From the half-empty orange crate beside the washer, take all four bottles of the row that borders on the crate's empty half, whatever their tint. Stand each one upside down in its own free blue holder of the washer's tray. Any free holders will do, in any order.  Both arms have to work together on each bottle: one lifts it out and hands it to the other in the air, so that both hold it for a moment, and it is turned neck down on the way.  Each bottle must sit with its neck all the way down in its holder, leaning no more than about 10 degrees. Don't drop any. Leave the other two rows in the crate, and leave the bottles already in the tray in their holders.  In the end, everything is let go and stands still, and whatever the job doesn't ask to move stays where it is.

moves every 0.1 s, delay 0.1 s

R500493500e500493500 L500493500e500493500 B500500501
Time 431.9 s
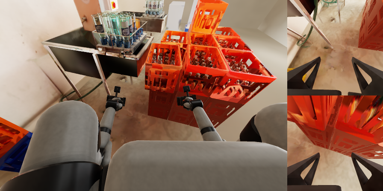C547 R587660386513565574598481499090e576606269 L451662387489566574598520496089e458606271

R503485500e501486500 L500483502e499485501
R503479500e501480500 L500477502e499480501
R501478500e500478500 L500476502e500478501
R501477501e500478500 L500476501e500478501
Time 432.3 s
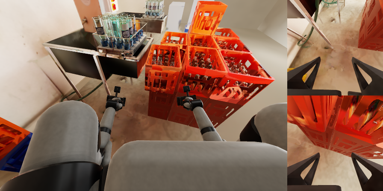C548 R586656386512565575598481501090e578603269 L450658384487566574598520498089e459603268

R501478500e500478500 L500476501e500478501
R501478500e501478500 L500476501e500478501
R501478500e501478500 L500476502e499477501
R502478500e501478500 L500476502e499477501
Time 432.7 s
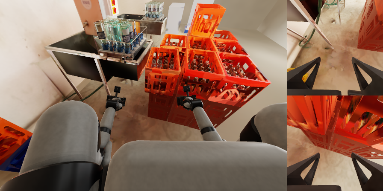C546 R584653389511565575598481502090e576600271 L448655386487566574598520499089e458600270

R502478500e500478500 L500476502e500477501
R501478500e500478500 L500476501e500478501
R501478500e500478500 L500476501e500478501
R501478500e501478500 L500476501e500478501
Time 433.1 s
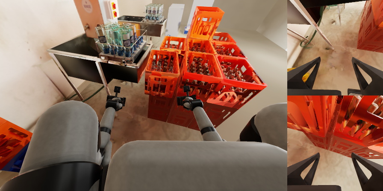C548 R585660384513565575598481500090e575607267 L449662385489566574598520497089e457607268

R501478500e501478500 L500476502e499477501
R501478500e500478500 L500476502e499477501
R501478500e500478500 L500476502e500477501
R501478500e500478500 L500476501e500478501
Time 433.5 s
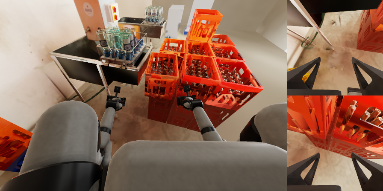C547 R584656384513565575598481500090e573602266 L448657384489566574598520497089e455603268

R501478500e501478500 L500476501e500478501
R500478500e500478500 L500476501e500477501
R501478500e500478500 L500476502e500477501
R501478500e500478500 L500476502e499477501
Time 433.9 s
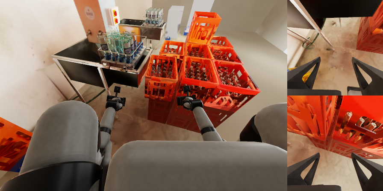C546 R583655389511565575598481502090e576602272 L447657387487566574598520499089e458602270

R501478500e501478500 L500476502e500478501
R501478500e501478500 L500476501e500478501
R501478500e500478500 L500476501e500478501
R501478500e500478500 L500476501e500477501
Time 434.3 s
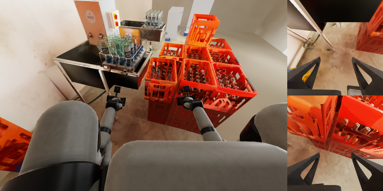C548 R583657384512565575598481501090e574603267 L446658383488566574598520498089e455604266

R501480500e500479500 L500477502e500479501
R501487500e501486500 L500484502e499486501
R501493500e501493500 L500491502e499493501
R501497500e500498500 L500496501e500497501
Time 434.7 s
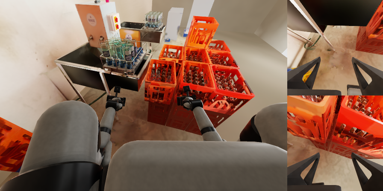C547 R585659388512565575598481501090e576606270 L449660387488566574598520498089e458606270

Re500499500 L500497501e500499501
Re500499500 L500497501e500499501
L500497502
L500497501
L500498501
hold
R498497498498497500460 L505493502501501498500
R496495496497493499460 L510488504502502497500
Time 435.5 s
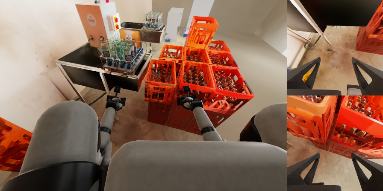C547 R585659388512566574598481501082e578605270 L449660387488566574598520498089e458606270

R493490491493484498473 L525477510506504492500
R488488486489477497494 L538471514508506487500
R488481483486471496500 L554462519511509481500
R488476483485468495500 L562461520512510478500
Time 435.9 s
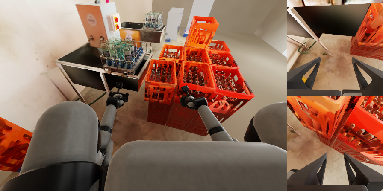C547 R579656382491576564592482534047e590599270 L463649393504559581600505491089e461606270

R489474482485467494500 L564457519513511476500
R490474481485467494500 L565455518513511475500
R491476482485469495500 L563453515512511474500
R493475486487471495500 L564452513511512474500
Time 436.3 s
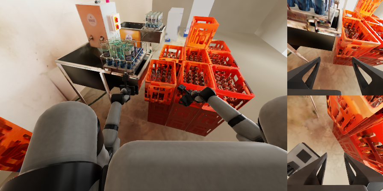C547 R573649373473588539569490572047e604584274 L485634399531541586595477477089e466607272

R495478492491476496500 L562448511510512474500
R496482493493481496500 L561448509509513474500
R498489494495488497500 L561445507509513473500
R499493496496492499500 L559446504507513473500
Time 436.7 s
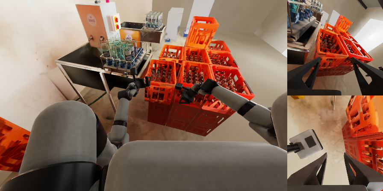C547 R569642369468593516541499591047e609571280 L513612403558509581572447455089e476606277

R501496499498496499500 L559444500505514474500
L558442499505514474500
L557441496503514474500
L557444492502515475500
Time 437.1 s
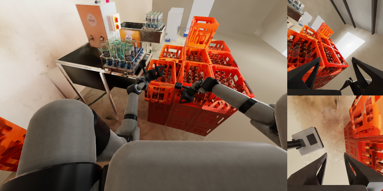C547 R569641368467594513538500593047e610569281 L536591402570481568539430440089e486602282

L557443489501516475500
L556443487499516476500
L552446486498515479500
L548448485499515481500
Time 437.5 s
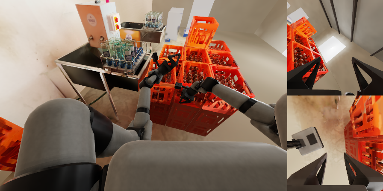C547 R569641368468594513538500593047e610569281 L558570398573458554501423437089e497597287

L539460487499512485500
L533470488499509489500
L523482491499506493500
L515490494499503496500e495496505
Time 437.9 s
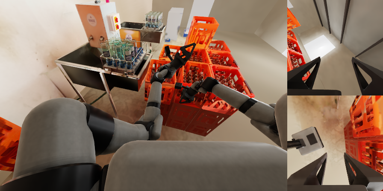C547 R569641368468594513538500593047e610569281 L571557393572446545481423439089e503592290

L506495498e491499504
L502501500
L498502502
L499502502
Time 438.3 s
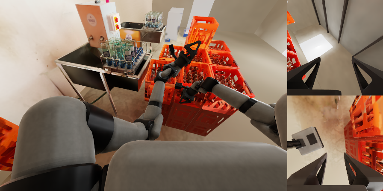C547 R569641368468594513538500593047e610569281 L574555391571445543478424439089e503591291

L499501502
L499501502
L499501501
hold
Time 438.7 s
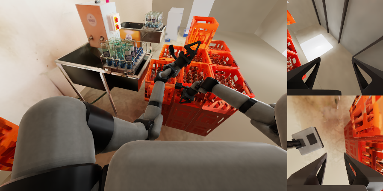C547 R569641368468594513538500593047e610569281 L574556392572445543478423439089e503591291

hold
B505499501
B510499502
B515499502
B518498502
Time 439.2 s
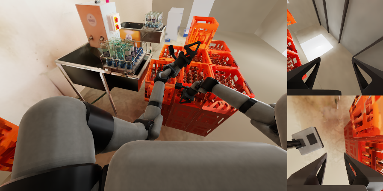C547 R569641369468594513538500593047e610569282 L573556393572445544478423440089e503592292

B519498502
B519498501
B519498502
B519498502
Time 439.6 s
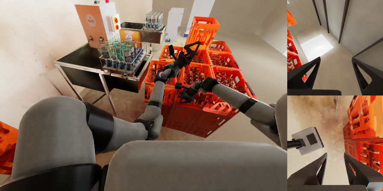C547 R565640366468594513539500592047e605568279 L570555390572445543478423440089e498591289

B519497502
B519497502
B519497502
B519498502
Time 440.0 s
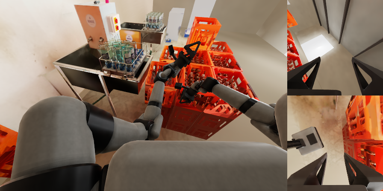C548 R567638371468594513537500593047e607566284 L571553395571445544479423440089e500588294

B519498503
B519498503
B519498503
B519497502
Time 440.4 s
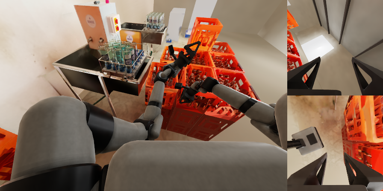C548 R569639363468594513539500592047e609567276 L574555387572445543478423440089e502590286

B519497502
B519497502
B519498502
B519498503
